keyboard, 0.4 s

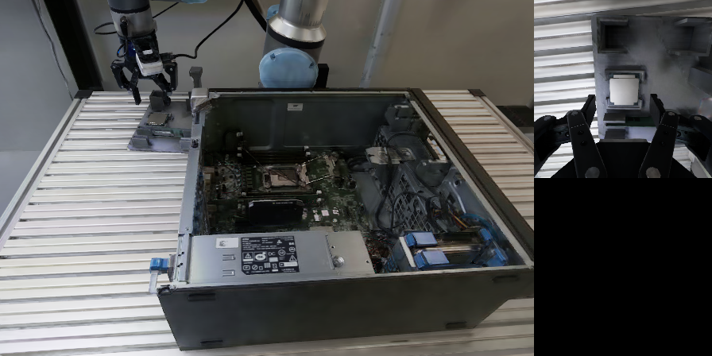R -257 442 700, 0 100 0, 100 0 -2, 66. Camera 507, 3 70 71, 100 -4 0

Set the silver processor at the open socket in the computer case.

> d2 f25 s3 x1
